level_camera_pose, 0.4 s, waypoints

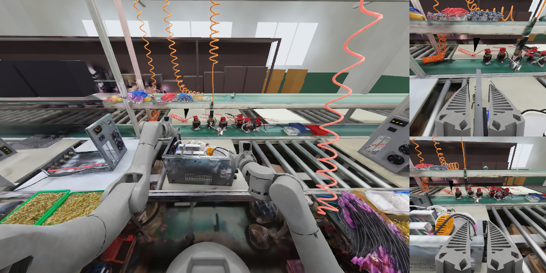R 181 451 520, 3 44 90, 100 0 -3, 50. L -232 473 782, 4 56 83, 100 -1 -4, 59. Base. Camera 717, 0 55 84, 100 0 0
R545613380503544590600500497050 L442618445504556583600499496059 B500500500

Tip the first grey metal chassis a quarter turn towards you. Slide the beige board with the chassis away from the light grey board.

R546619385503546589600500496051 L442623450504556583600499496059
